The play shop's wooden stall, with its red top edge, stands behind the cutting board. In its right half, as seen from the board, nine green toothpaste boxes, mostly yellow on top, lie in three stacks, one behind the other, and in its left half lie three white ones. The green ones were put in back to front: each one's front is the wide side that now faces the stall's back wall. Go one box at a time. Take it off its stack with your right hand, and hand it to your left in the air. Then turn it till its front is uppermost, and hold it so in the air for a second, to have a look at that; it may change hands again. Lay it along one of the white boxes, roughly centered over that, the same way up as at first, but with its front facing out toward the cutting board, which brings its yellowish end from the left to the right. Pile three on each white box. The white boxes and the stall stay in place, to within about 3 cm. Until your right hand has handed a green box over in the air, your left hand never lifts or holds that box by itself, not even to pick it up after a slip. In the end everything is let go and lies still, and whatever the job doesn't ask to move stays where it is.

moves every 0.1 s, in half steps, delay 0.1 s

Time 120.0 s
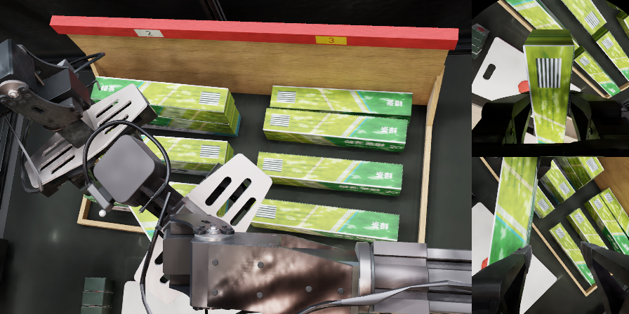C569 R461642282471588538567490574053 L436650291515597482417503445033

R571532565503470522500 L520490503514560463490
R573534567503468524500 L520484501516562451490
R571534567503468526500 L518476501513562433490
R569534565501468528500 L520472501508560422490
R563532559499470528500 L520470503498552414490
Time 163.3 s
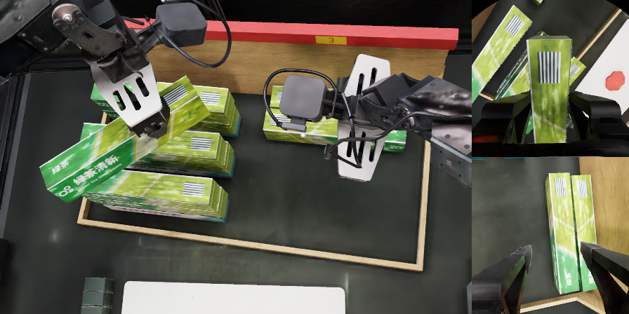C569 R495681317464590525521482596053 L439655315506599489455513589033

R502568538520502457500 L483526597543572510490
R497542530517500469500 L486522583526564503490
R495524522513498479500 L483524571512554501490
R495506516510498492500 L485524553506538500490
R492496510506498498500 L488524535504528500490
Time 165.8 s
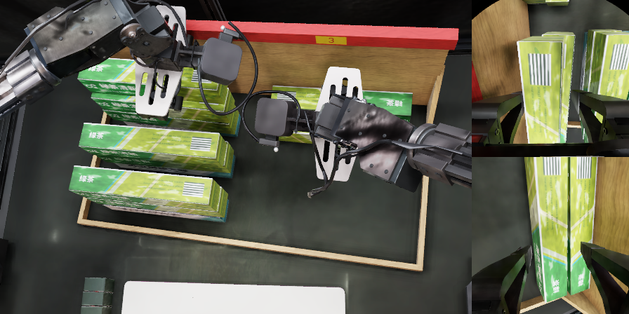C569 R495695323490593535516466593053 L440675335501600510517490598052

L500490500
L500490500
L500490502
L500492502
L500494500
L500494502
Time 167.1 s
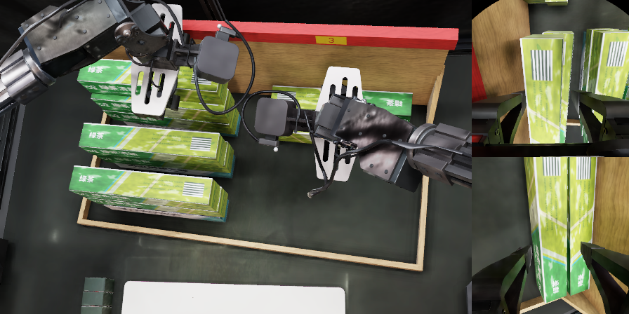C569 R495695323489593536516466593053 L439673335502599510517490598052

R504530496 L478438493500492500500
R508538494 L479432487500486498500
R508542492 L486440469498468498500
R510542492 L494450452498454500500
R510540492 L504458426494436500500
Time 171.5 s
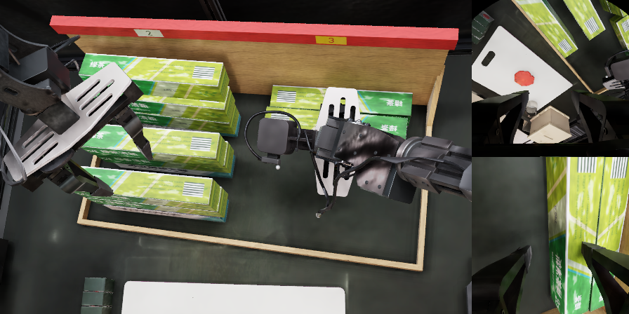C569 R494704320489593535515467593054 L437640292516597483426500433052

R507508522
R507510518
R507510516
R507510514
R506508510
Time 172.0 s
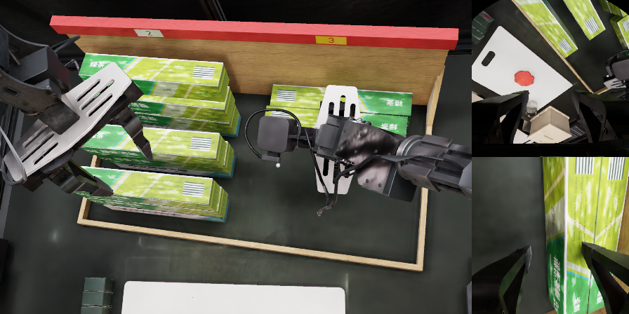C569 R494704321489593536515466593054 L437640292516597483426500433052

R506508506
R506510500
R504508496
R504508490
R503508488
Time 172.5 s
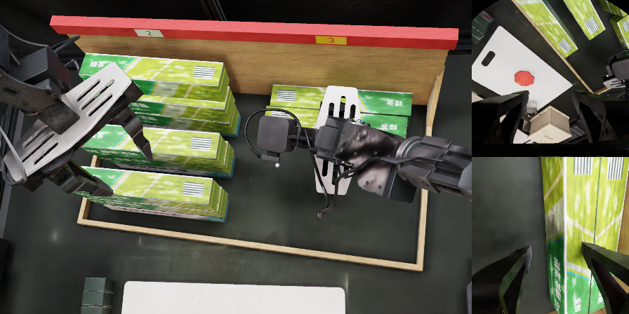C569 R494704320489592536516466593054 L437640292516597483426500433052

R504506490
R504506490
R502506490
R504506492
R504508492
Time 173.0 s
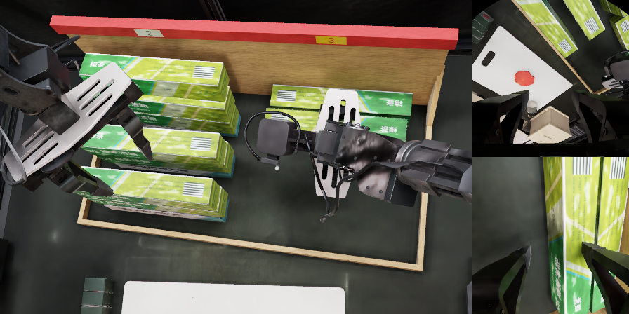C569 R494704320489592537517465592054 L437640292516597483426500433052

R504508492
R502506492
R502506492
R502506492
R504508492
R504506490
R502506492
R502506492
R502506492
R502506492
R502506492
R502506492
R502506492
R502508492
R502510492
R504512494
R504512498
R504512504
R507514512
R509512520
R509514526
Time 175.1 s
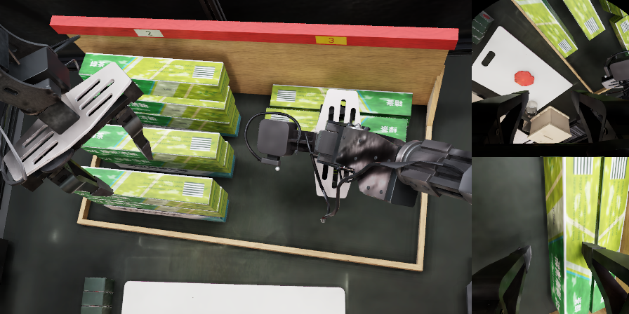C569 R494704320488592537516465592054 L437640292516597483426500433052

R510514532
R512514533
R512514531
R513514527
R515516521
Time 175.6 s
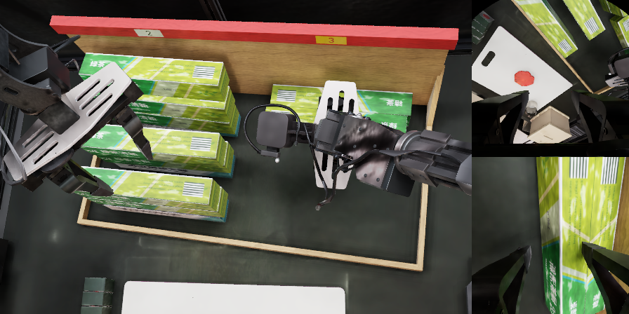C569 R494704323488592536515465593054 L437640292516597483426500433052

R515514519
R515514517
R517514515
R515514515
R515514515
R515514515
R517514513
R515514515
R515514515
R517514513
R517514513
R517514513
R515514515
R515514515
R515514513
R515514513
R515514513
R517514513
R515514513
R515514513
R515514515
R515514513
R515514513
R515514511
R514514509
R512512505
R512512499
R510512492
R509514484
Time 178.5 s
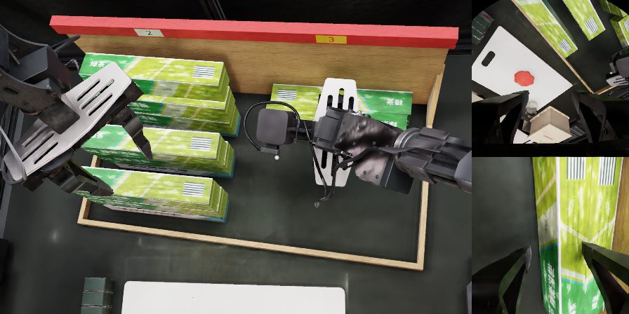C569 R493704324488592537515465592054 L437640292516597483426500433052

R509514476
R509512470
R507512472
R507512470
R507512470
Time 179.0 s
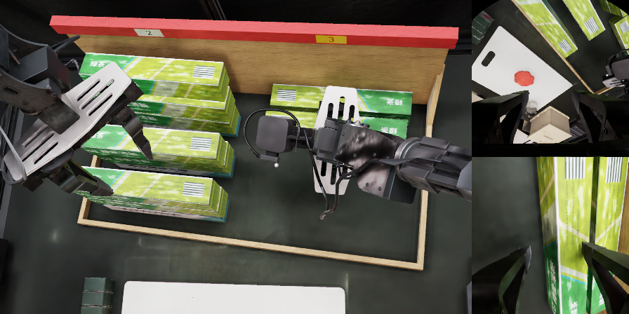C569 R493704321488592538517465592055 L437640292516597483426500433052

R505512470
R503512474
R503514478
R501512482
R503512482
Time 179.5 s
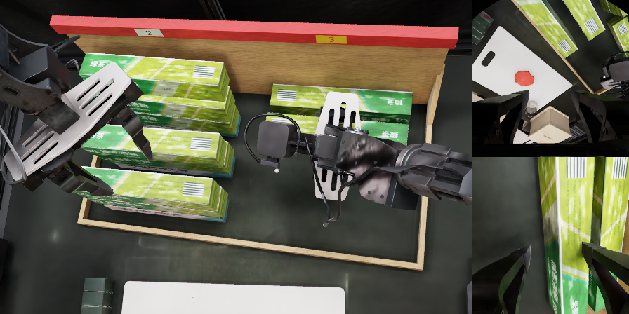C569 R494704319488592538518464592055 L437640292516597483426500433052

R503512482
R503512482
R501512482
R501512482
R501512482
R501512482
R503512484
R503512484
R501512482
R501512482
R501512482
R501512482
R501514482
R501516482
R501516478
R499516472
R498516466
R498516458496496496500
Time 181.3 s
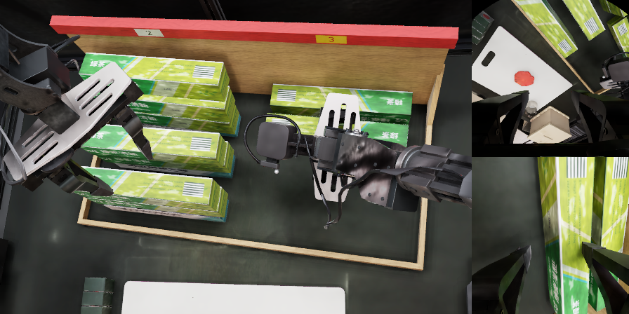C569 R494704319488592538518464592055 L437640292516597483426500433052

R498516456496496496500
R496516454496496496500
R498516456496496496500
R498516458496496496500
R498516464494496496500
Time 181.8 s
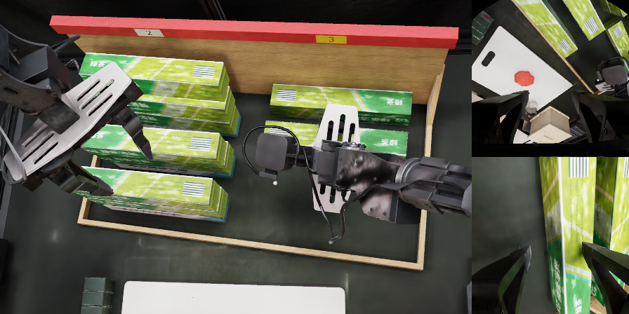C569 R493704315488591539518464591055 L437640292516597483426500433052

R498516468494496498500
R499510472494496498500
R499504474496496496500
R499488476496496498500
R499474480496496500500
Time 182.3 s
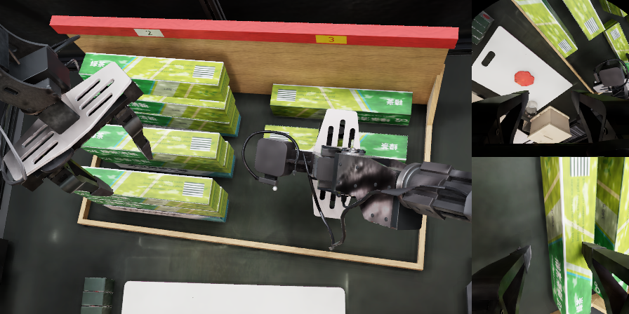C569 R493704312489592537518465592055 L437640292516597483426500433052

R502462490492496510500
R502450502489496521500
R507444518488496537500
R515446529484498545500
R522458533482500551500
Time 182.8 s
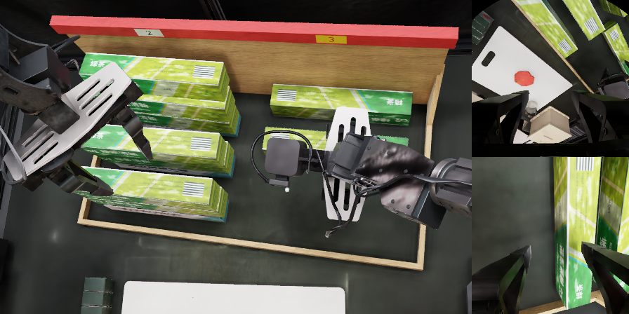C569 R496698309478594526513476596055 L437640292516597483426500433052

R520470533480504551500
R511478527488508541500
R509480526488508537500
R509482522488502537500
R509484524490504533500
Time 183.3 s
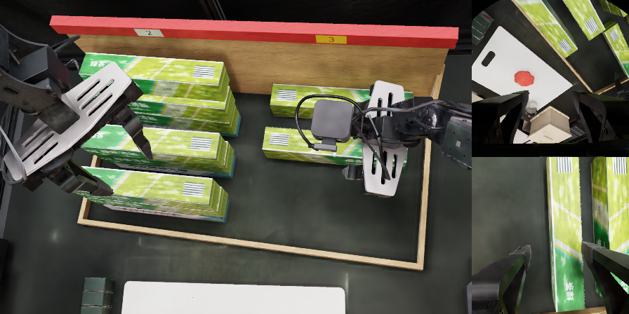C569 R499695312450586513514494599055 L437640292516597483426500433052

R507488522491506524500
R501490514497504514500
R501492512500502506500
R501492512
R500492510
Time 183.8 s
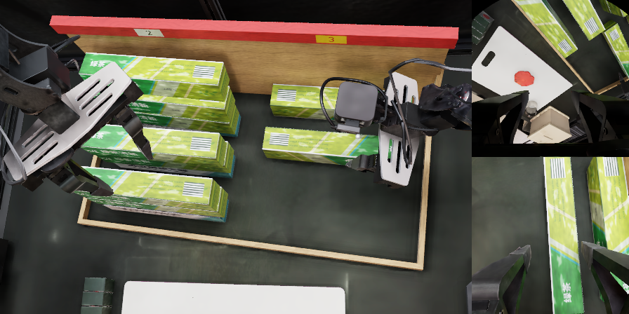C569 R500694314440580509516502599055 L437640292516597483426500433052

R500492510
R501492512
R500492510
R500492510
R500494508
R498494508
R498496506
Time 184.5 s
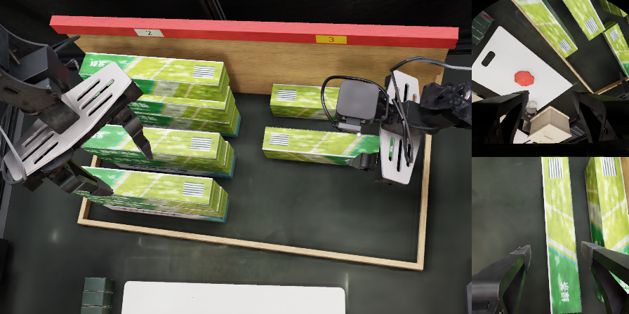C569 R501694314440579509517501599055 L437640292516597483426500433052

R498496502
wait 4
R502502500
R502502502
R504502508
R508504510498498500500
R506514508
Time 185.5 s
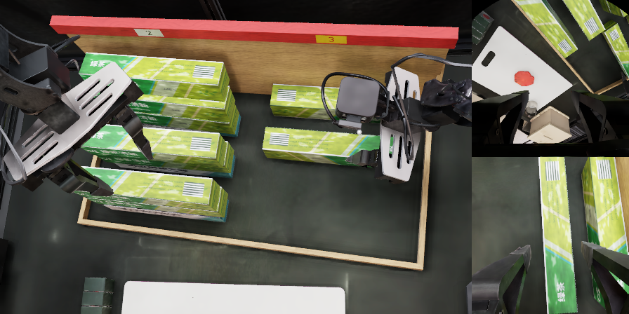C569 R501693316440579510516500599055 L437640292516597483426500433052

R504522504
R502534500
R502542500
R504552496
R506556494
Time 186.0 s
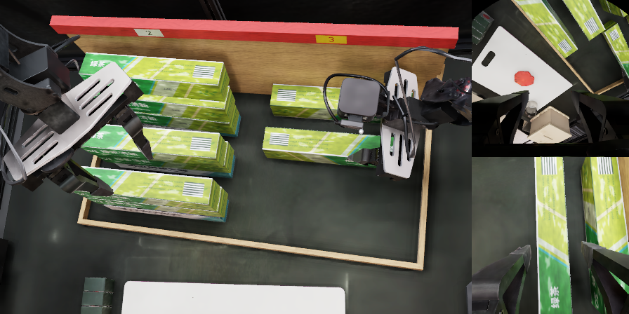C569 R501698317439579509514499599055 L437640292516597483426500433052

R504550492
R506544490
R506532490
R506520490
R506514490
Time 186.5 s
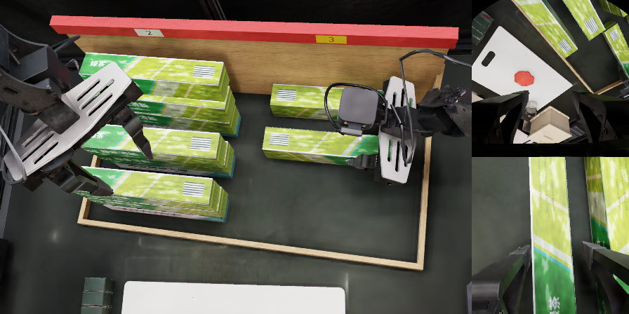C569 R501706318439579510515499599055 L437640292516597483426500433052

R506512490
R506510490
R506510490
R506510490
R506506492
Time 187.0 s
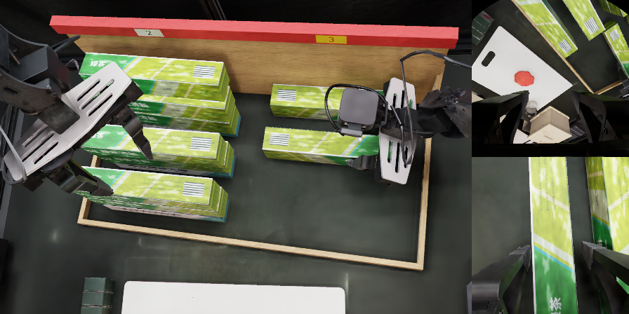C569 R501706317439579510516500599055 L437640292516597483426500433052

R504504494
hold
R500502498500500500470
R500500500500500500470
R500500498500500500482
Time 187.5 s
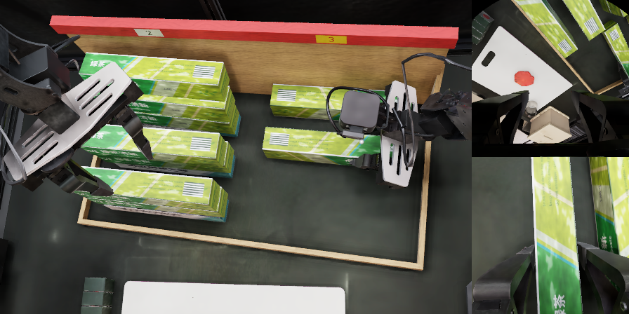C569 R502707317440579509516501599039 L437640292516597483426500433052

R500500500500500500490
R500500500500498500491
R500500500500500500492
R500500500500500500492
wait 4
R500484500 L502500498
R500466500
R498422502 L506500494
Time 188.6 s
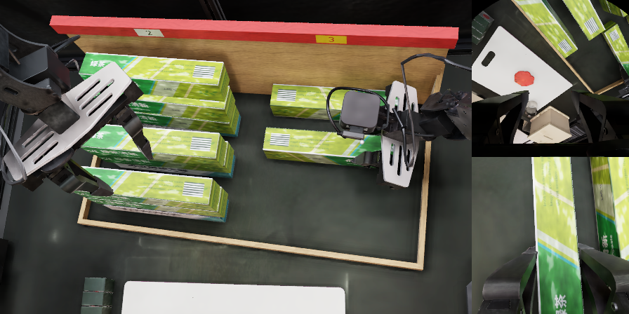C569 R502707316440580508516502599033 L437640292516597483426500433052

R496388504 L508502490
R484350501506500504490 L511502487498500498500
R476332495508504502490 L515502483
R449324470508512502490 L515502481
R428324451510518502490 L517502479
